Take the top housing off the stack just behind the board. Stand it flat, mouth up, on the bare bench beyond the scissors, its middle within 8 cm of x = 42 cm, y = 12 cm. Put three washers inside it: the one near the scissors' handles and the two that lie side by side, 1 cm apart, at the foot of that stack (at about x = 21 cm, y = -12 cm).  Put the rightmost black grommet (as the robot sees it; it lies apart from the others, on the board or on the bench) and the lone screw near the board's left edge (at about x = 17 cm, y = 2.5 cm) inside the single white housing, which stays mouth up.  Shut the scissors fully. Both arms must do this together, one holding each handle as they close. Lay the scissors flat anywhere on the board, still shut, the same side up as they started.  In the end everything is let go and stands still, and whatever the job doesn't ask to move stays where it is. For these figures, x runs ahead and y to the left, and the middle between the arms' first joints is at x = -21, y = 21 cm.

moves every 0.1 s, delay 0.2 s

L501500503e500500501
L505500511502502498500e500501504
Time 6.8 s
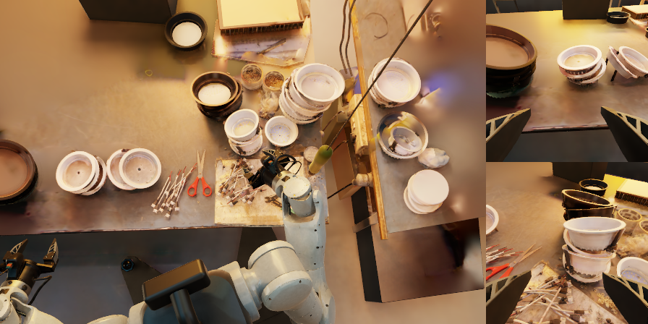C572 R505805350450560563578499563079e544791236 L344801285500557582600501499080e409794199

L512499522505503496500e499502509
L518497534507505495500e500504514
L526496544509507493500e499504519
L532493553511508491500e499504523
L539490560511509489500e499504527
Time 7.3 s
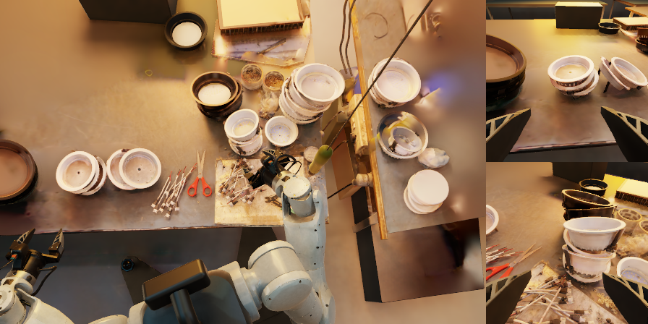C572 R505805350450560563578499563079e544791236 L349800295507551586600496494080e408795203

L547484566512511488500e498503531
L555479569513512488500e498502534
L563476570512513487500e499501537
L572471570511515487500e498498540
L579466568509517487500e497496542
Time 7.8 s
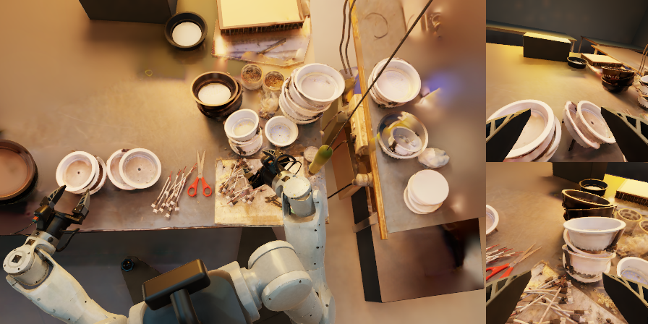C572 R505805350450560563578499563079e544791236 L372793327531527591594479474080e408796218

L586464563507518487500e498493544
L592463557506518489500e499490544
L598465549503518491500e500487544
L602467540501519493500e500484544
L604472530499519496500e501481543
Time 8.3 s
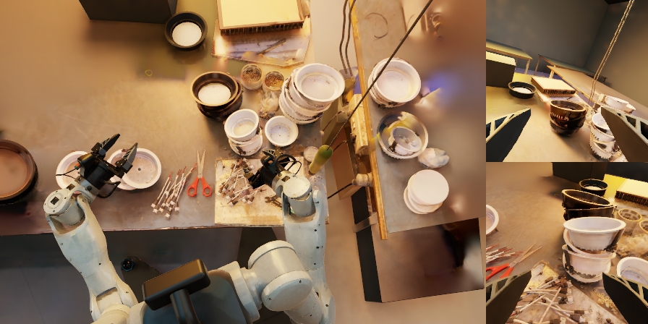C572 R505805350450560563578499563079e544791236 L415775360560504580575464445080e407793239

L603480522496518499500e501478542
L600488513495518502500e502476540
L594498506494516506500e502473538
L585507501492513509500e503472535
L575517497492512512500e504471532
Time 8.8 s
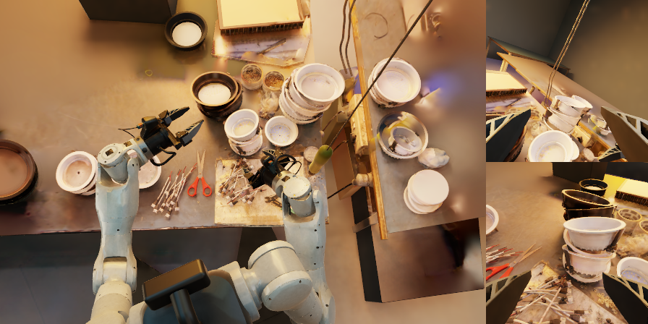C572 R505805350450560563578499563079e544791236 L466765372582504557553456427080e408783260

L563525495493510514500e504470530
L549532495493507516500e504470526
L536535496494505517500e504471523
L524537498495503518500e505472520
L512537501496501519500e505473517
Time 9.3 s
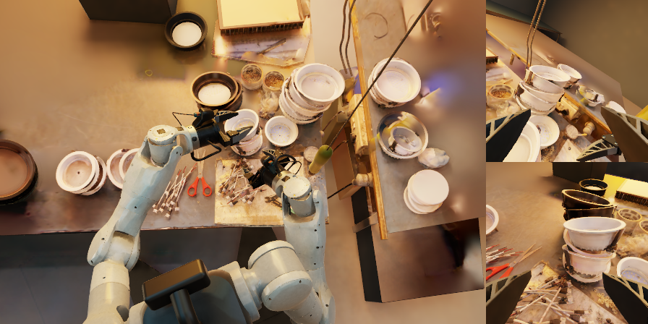C572 R505805350450560563578499563079e544791236 L499776371586530541550456426080e410768275

L503534503496499518500e505475515
L495531506497498516500e504477512
L491526507499498515500e504480510
L488521508500498513500e503483508
L489515506500498510500e502486506
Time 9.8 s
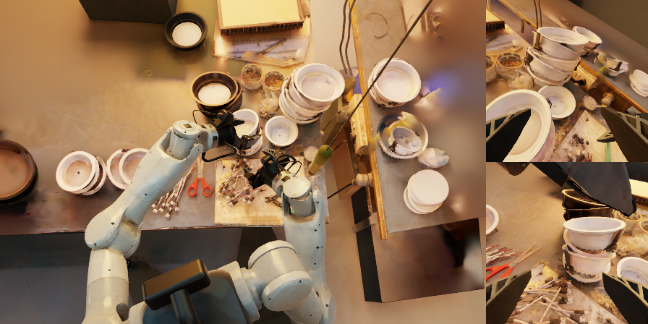C572 R505805350450560563578499563079e544791236 L503793372573557538562467429080e412756283

L490511506500498508500e502490504
L494506503500499504500e502494502
L498502501e500498501
hold
hold
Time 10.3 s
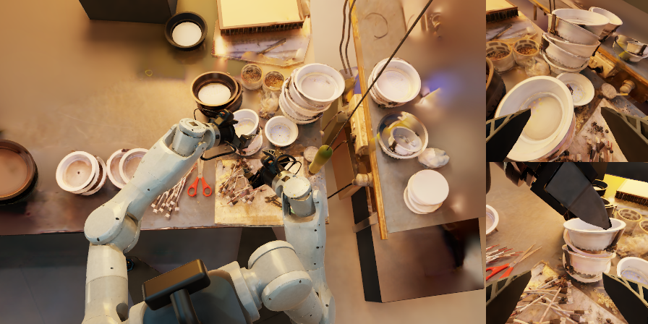C572 R505805350450560563578499563079e544791236 L499799375564566540568475431080e414751285

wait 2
L503504502500500501460
L506507504500500501460
L508507503500501500460
L506506503500500500479
L504505503500500500492
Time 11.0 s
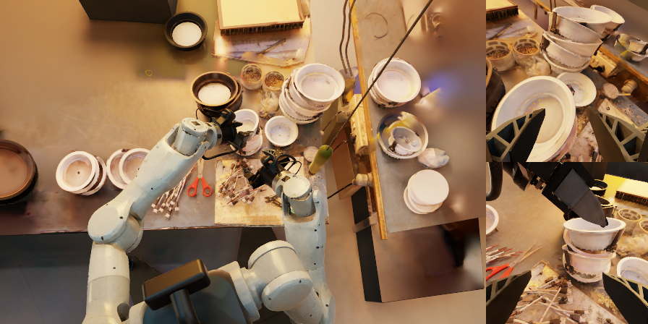C572 R505805350450560563578499563079e544791236 L500801376563567540568476431041e416750286

L505505502
L504506501
L505505501
L504506500
L504505500
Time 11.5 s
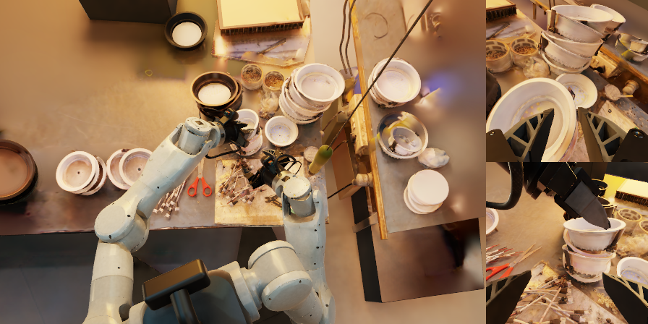C572 R505805350450560563578499563079e544791236 L502803378563566540568476431027e420750286

L502504500
L503504499
L502505499
L503505499
L503505499
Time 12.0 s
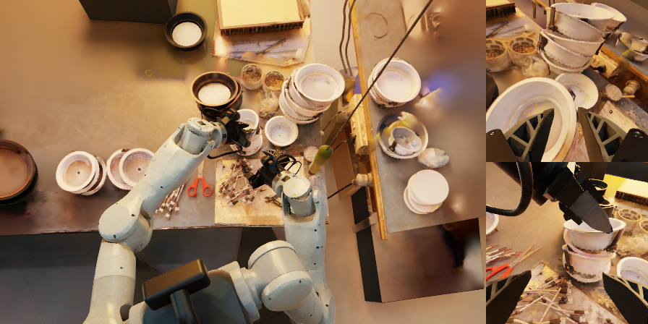C572 R505805350450560563578499563079e544791236 L503805378563566540568476431027e422750286

L503505499
L502504499
L502504499
L503504498
L504505498
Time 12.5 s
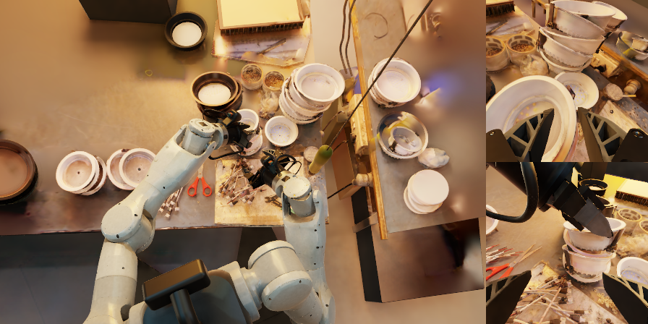C572 R505805350450560563578499563079e544791236 L504807378563566540568476431027e424751286

L503505499
L503505499
L502503499500500500473
L501502499500500500473
L501501499500500500487
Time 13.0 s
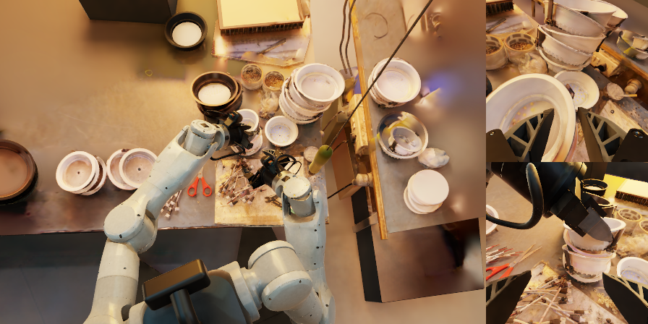C572 R505805350450560563578499563079e544791236 L505809378563566540568476431020e425751286

hold
hold
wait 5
L499494501
L497489502
L496484504
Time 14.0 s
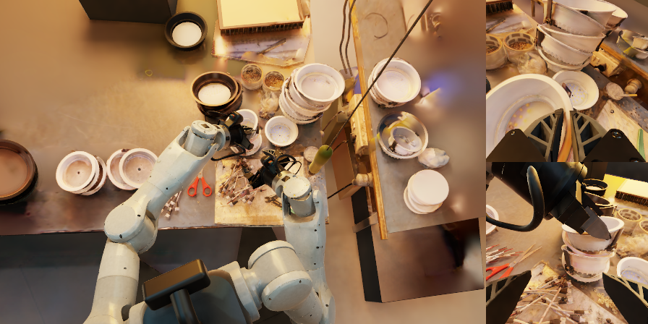C572 R505805350450560563578499563079e544791236 L506809377563567540568476431005e425751286

L498488504
L497488502
L495486501
L494483502
L494484502
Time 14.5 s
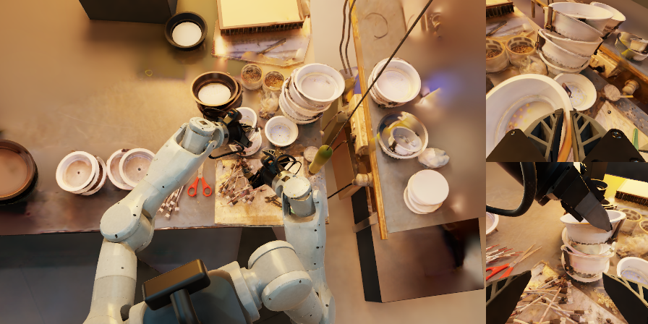C572 R505805350450560563578499563079e544791236 L504804378563567539568476431005e423750286

L495486502
L494486500
L492485499
L492485498
L492485498e486490501
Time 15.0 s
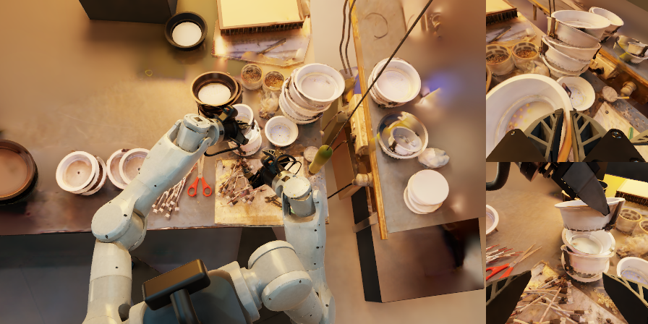C572 R505805350450560563578499563079e544791236 L501798377563567539568476431005e418748287

L493485498e486488501
L491486499
L492488498
L491490496
L490491494
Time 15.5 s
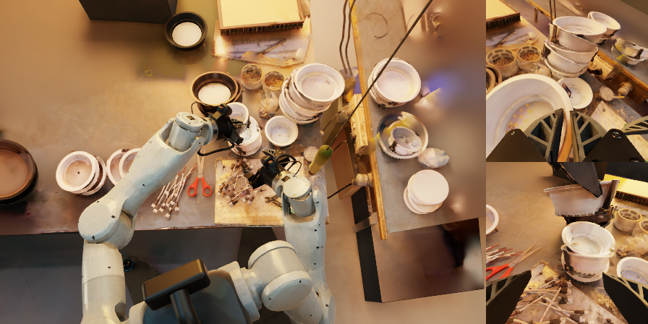C572 R505805350450560563578499563079e544791236 L497792376563567539568476431005e411745286

L490493493
L492494494e485491498
L493495494e487489499
L491496496
L493496496
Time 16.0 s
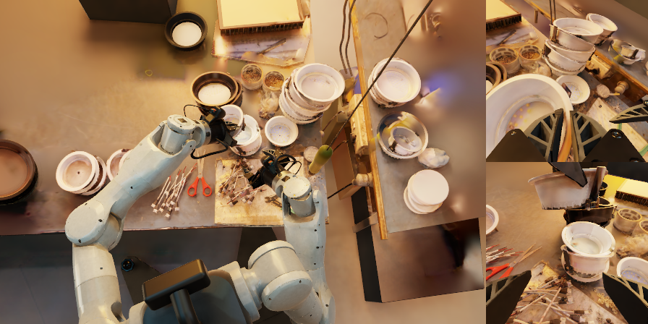C572 R505805350450560563578499563079e544791236 L493789372564566539568475431005e404744285

L494496497
L495496497
L496495498e492490499
L497495498e494489500
L495497499
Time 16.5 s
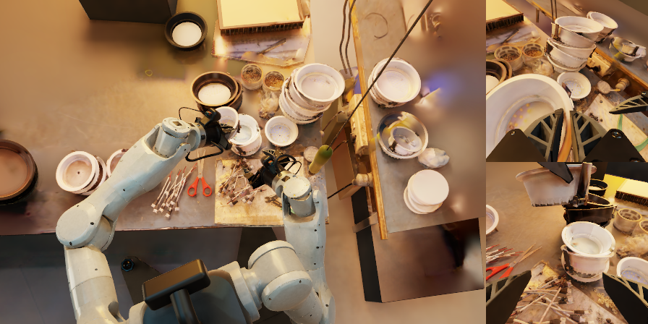C572 R505805350450560563578499563079e544791236 L490788370564567539568475431005e400742284

L496498499
L496497499
L496497498
L496497498e494491499
L497497498e495489500
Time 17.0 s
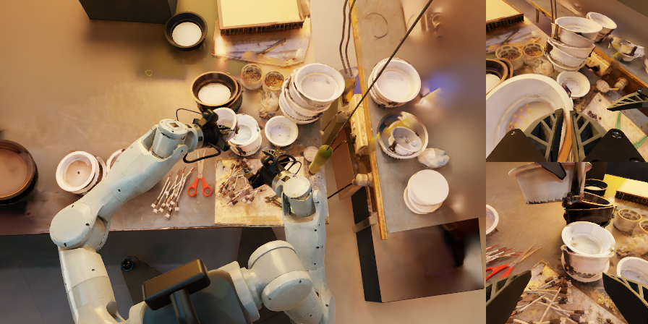C572 R505805350450560563578499563079e544791236 L488787368563567539568476431005e397740283

L495497500
L496497499
L496497499
L496497498
L496497498
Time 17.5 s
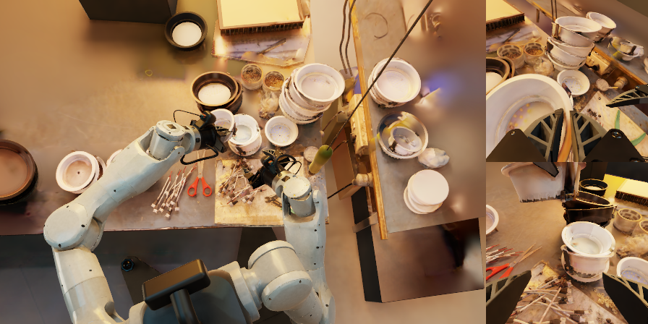C572 R505805350450560563578499563079e544791236 L486786367563567539568476431005e395737282

L498497500
L500497501e499493501
L500497501e500493501
L499498502
hold
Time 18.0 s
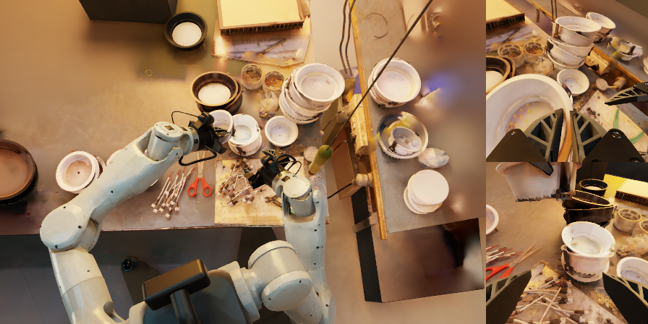C572 R505805350450560563578499563079e544791236 L485786366563567539568476431005e393736282

hold
hold
hold
hold
L497503502501499501496e499502499
L489512509503498502496e498509498
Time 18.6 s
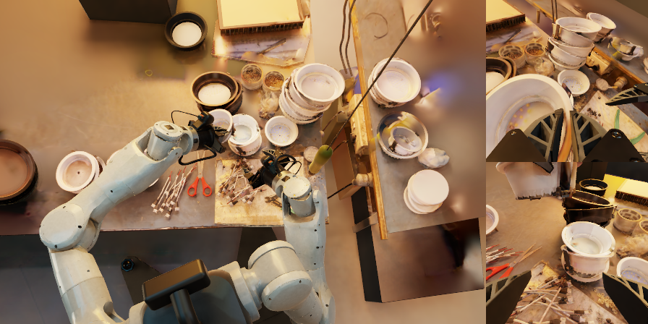C572 R505805350450560563578499563079e544791236 L485785366563567540568476431005e393736282

L478523517505496503496e498517496
L467534523506493505496e497524493
L459543523507492507496e497530491
L455551520507493509496e497533488
L452555516507493510496e498534487
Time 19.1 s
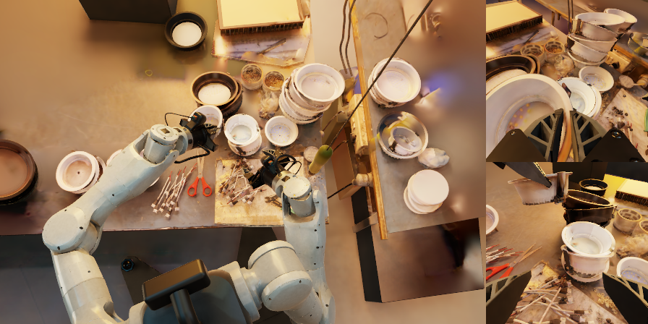C572 R505805350450560563578499563079e544791236 L474796375555567550574488434005e392743280

L453556509506494511496e498532485
L456554503504495511496e499529485
L463547499503496509496e500525486
L472537496502497507496e500519488
L483523496501498504496e500512492
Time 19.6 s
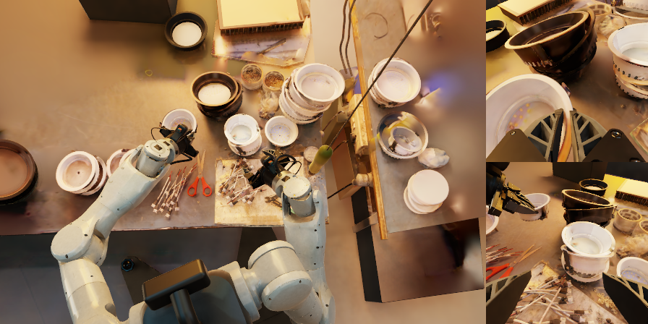C572 R505805350450560563578499563079e544791236 L451822381536569563580513441005e391758274

L493509498e500505497
L498501500
hold
hold
hold
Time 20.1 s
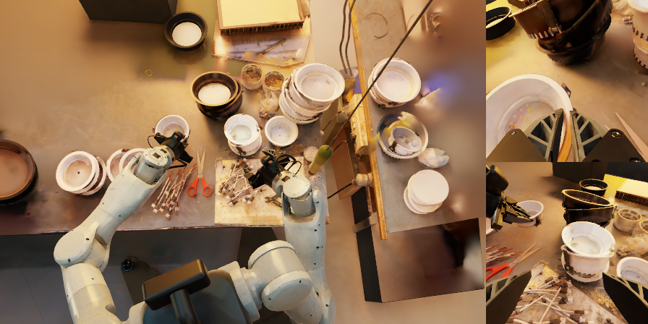C572 R505805350450560563578499563079e544791236 L445830380531569565581517443005e391763271

L499504500
L500507500
L500509499
L501508499
L500508499
L501507499
L501507499
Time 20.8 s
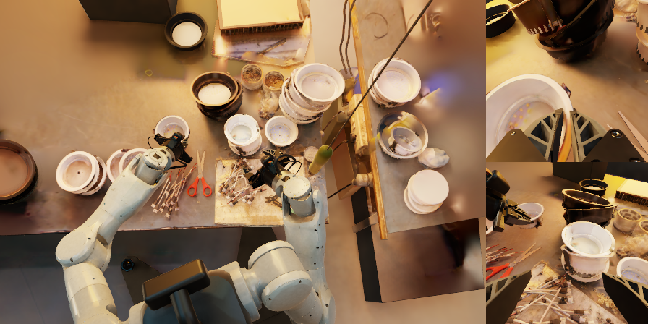C572 R505805350450560563578499563079e544791236 L444832380530569565581517444005e392763271

L501506499
L500506499
L501506499
L501504499
L501504499
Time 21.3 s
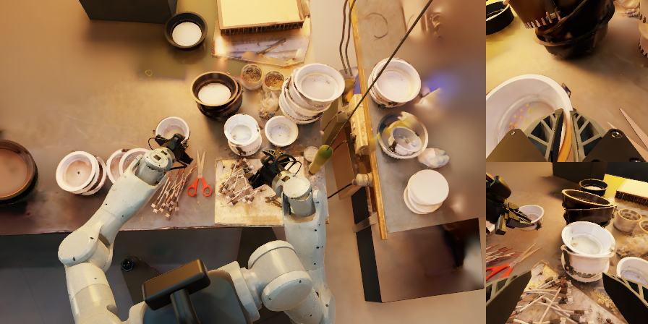C572 R505805350450560563578499563079e544791236 L444835380530569565581517444005e393764271

L501505499
L501506499
L501506499
L501506499
L501506499
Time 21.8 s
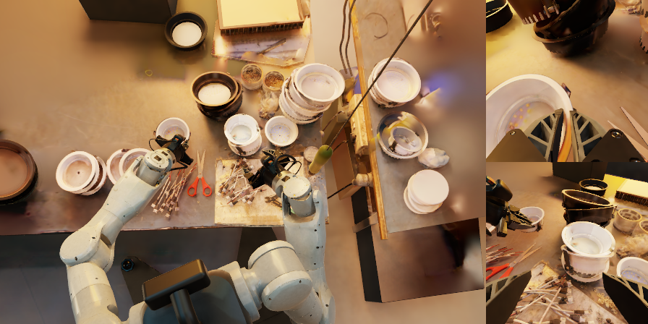C572 R505805350450560563578499563079e544791236 L444837380530569565581517444005e394765271

L501505499
L501504498
L500504498
L500504498
L501504497
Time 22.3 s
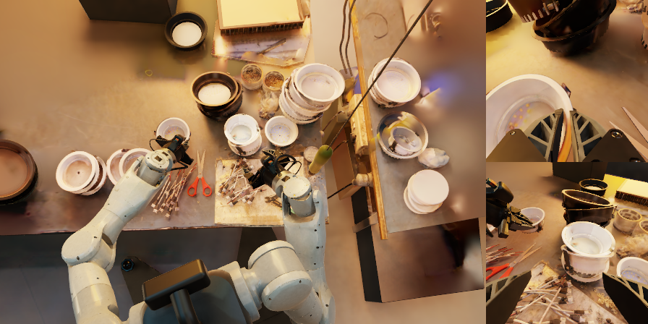C572 R505805350450560563578499563079e544791236 L444838381530569566581518444005e395765271

L501503497
L500503497
L500502498
L500502499
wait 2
L500501500499500500522
L500500500499500500522
L500499501501500500515
L500497502
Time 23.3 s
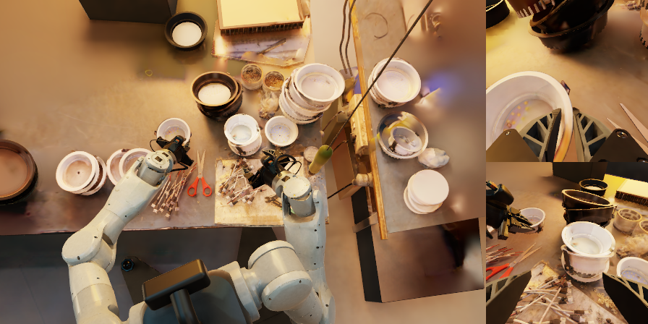C572 R505805350450560563578499563079e544791236 L444839380531570565581517443017e395765271

L500498501
L500498501
hold
L499493500
L498487499
L498484498
L499484498
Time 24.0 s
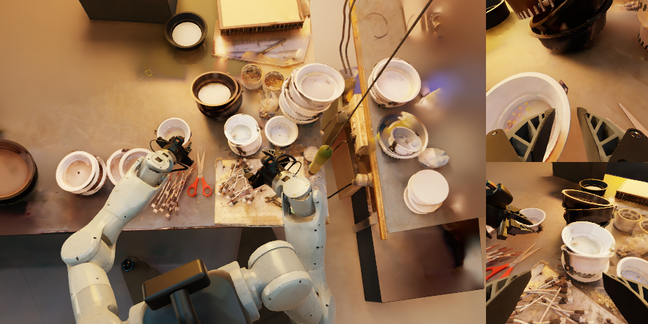C572 R505805350450560563578499563079e544791236 L445838379531570565580517443025e394765271

L499485498
L499484498
L498484497
L499488498
L500494499
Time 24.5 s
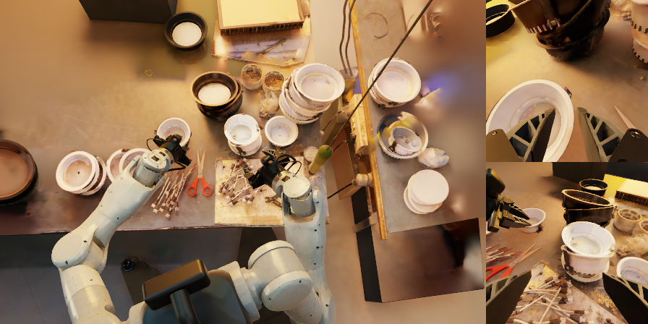C572 R505805350450560563578499563079e544791236 L444830378531570565580518443025e390763269

L500498500
hold
hold
L503498497499501500500e499498501
L512496487498503500500e494493501
L523497472496505500500e489487500
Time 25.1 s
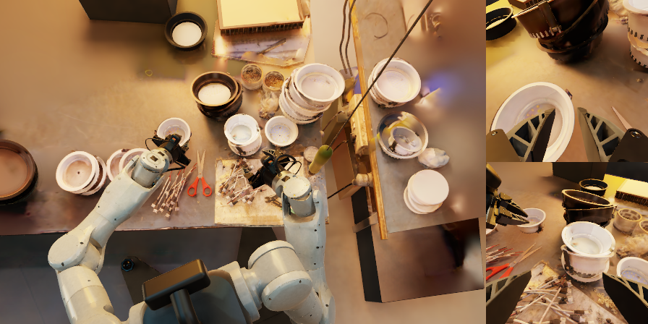C572 R505805350450560563578499563079e544791236 L444828377531570565580517443025e387762269

L528502455493507501500e485483499
L527508439490509503500e482479498
L522514426488509504500e481477496
L514517419486508504500e482478495
L506517420485507504500e484480494
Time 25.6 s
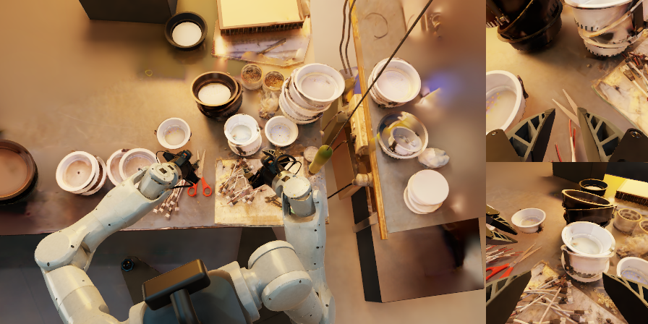C572 R505805350450560563578499563079e544791236 L455830356536578552574510434025e382755268

L500514434488505504500e488484495
L498508458492503503500e493490497
L499503483497502502500e498496499
L500500497
L500501499
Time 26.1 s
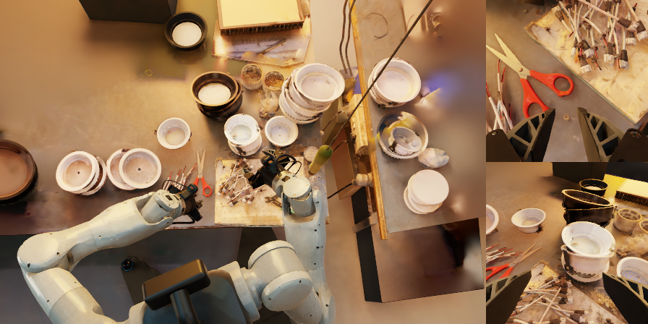C572 R505805350450560563578499563079e544791236 L457836325535588532568500427025e375747266

hold
hold
L499505499500500500492
L499509499500500500492
L499511499499500500495
L500509499
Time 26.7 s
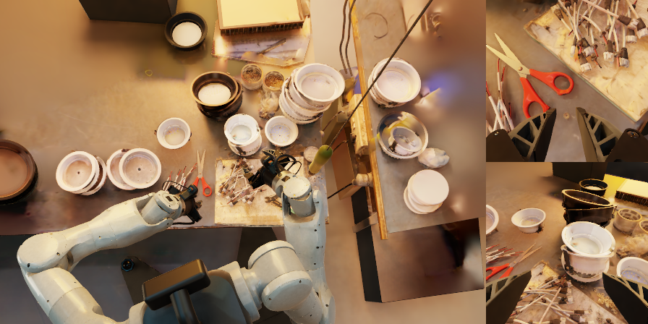C572 R505805350450560563578499563079e544791236 L457837324534588533568501427021e375747266

L500507499
L501507499
L501507499
L500507499
L500506499
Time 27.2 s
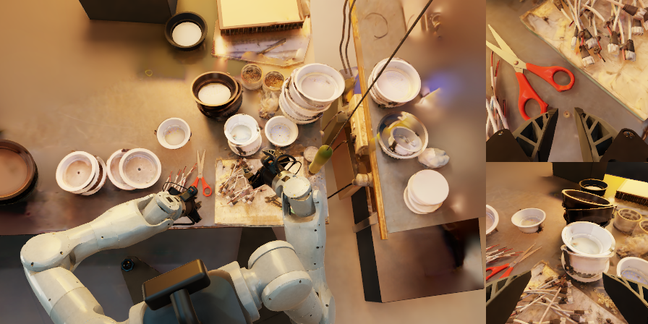C572 R505805350450560563578499563079e544791236 L457841324534588532568500427018e376748266

L501506499
L501505499
L500505498
L500505499
L501505499
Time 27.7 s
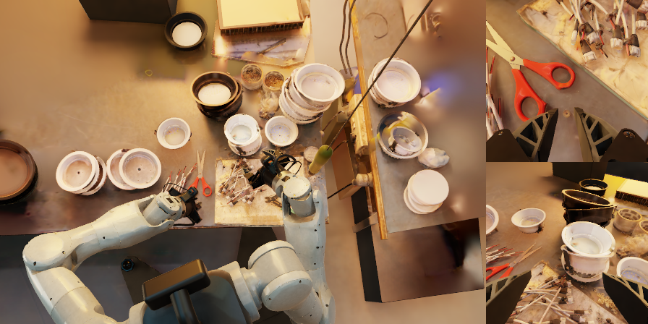C572 R505805350450560563578499563079e544791236 L456843324534588532568500427018e377750266

L501505499
L501504499
L500505499
L501505499
L501505499
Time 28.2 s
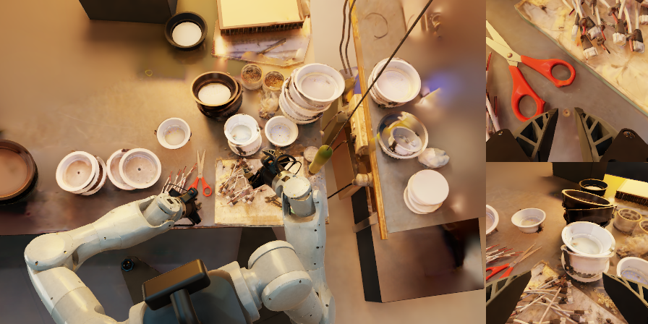C572 R505805350450560563578499563079e544791236 L456845324534588532568500427018e377750266

L501504499
L500504499
L500504498
L500504498
L499504497
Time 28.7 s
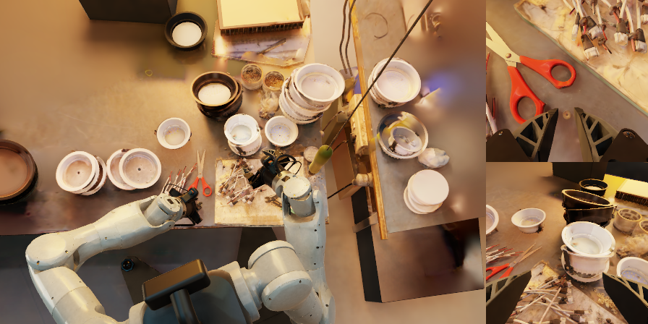C572 R505805350450560563578499563079e544791236 L457846325535588532568500426018e377751266

L499504497
L499504497
L499504497
L499504497
L500504497
L499504497
L499504497
L499504497
L499504497
L499502498
L499501498
L499501498499500500495
L499501498499500500495
L499501499500499500495
L499501499500499500495
L500501499500500500495
L500501499500500500495
L499501500500500500495
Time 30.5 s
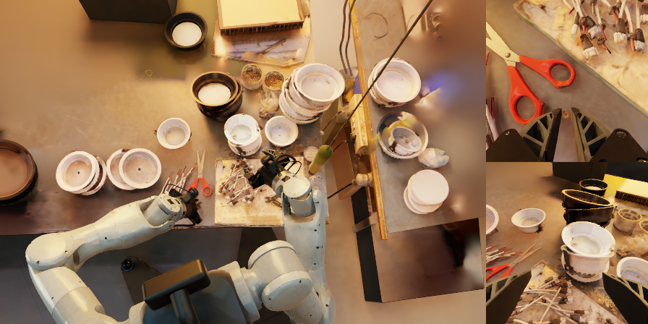C572 R505805350450560563578499563079e544791236 L457846324535588532568500427009e377751266

hold
hold
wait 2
L500494500500500500508
L500488500
L502489501
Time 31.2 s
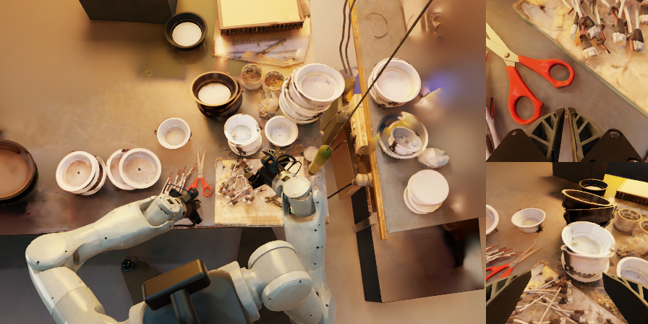C572 R505805350450560563578499563079e544791236 L456846324535588532568500427004e377751266

L503487503
L503485502
L503487503
L503493502
L502496501
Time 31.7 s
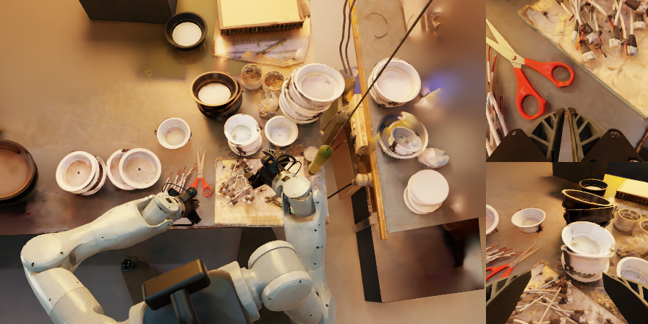C572 R505805350450560563578499563079e544791236 L456842324534588532568500427004e376749266

L503497501
L503497502
L502497501
L502498501
hold
hold
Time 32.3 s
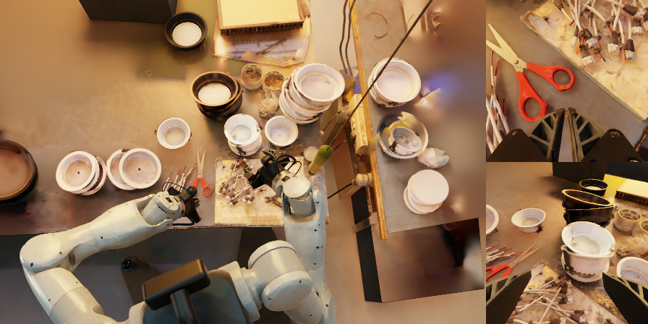C572 R505805350450560563578499563079e544791236 L456841324535588532568500427004e376748266

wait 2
L499500504500499501500e501500501
L495499516501497501500e504501504
L492497532503495501500e507502506
L487496545503492502500e511503509
L485493554503490502500e515504512
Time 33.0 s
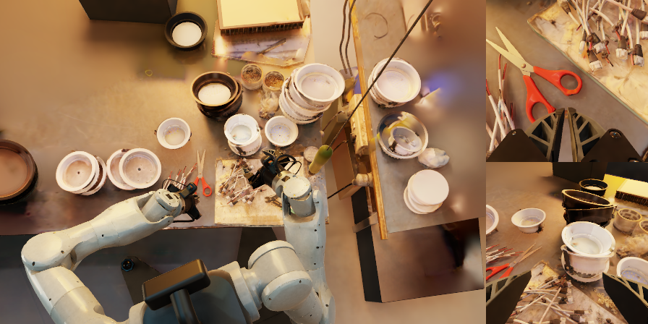C572 R505805350450560563578499563079e544791236 L455840329533588534570501429004e377749267

L482490560504489501500e517504513
L480488562504487500500e518504513
L477487560503486499500e520504513
L478487555502485498500e521504513
L477488548501485497500e521503512
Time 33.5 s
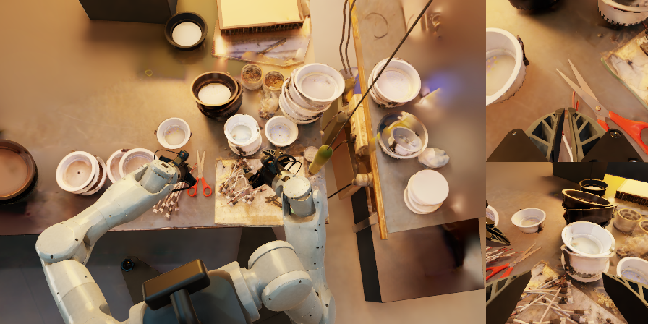C572 R505805350450560563578499563079e544791236 L446835358524586545582507444004e385750273

L479490540500486496500e519503510
L480493532500487497500e518503508
L485496523499490497500e515503507
L489498515499493497500e511502505
L492499509500495498500e506501502
